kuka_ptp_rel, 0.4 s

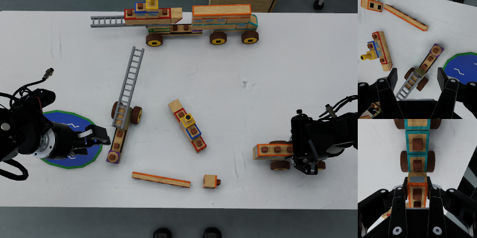R joints 113 -34 -71 91 -108 -8 30, 322 -259 109, 2 25 -97, -100 1 -2, 32. L joints -119 54 51 -102 1 -34 20, 323 213 185, 9 -42 -90, -25 87 -43, 66. Camera 166 21 1005, 26 0 -97, -1 -100 0

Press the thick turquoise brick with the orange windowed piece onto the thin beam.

R: PTP_REL {A1 9.10, A2 -1.01, A3 0.40, A4 9.49, A5 6.66, A6 8.19, A7 -1.65}
R: GRIP(0.3)
L: GRIP(66.8)
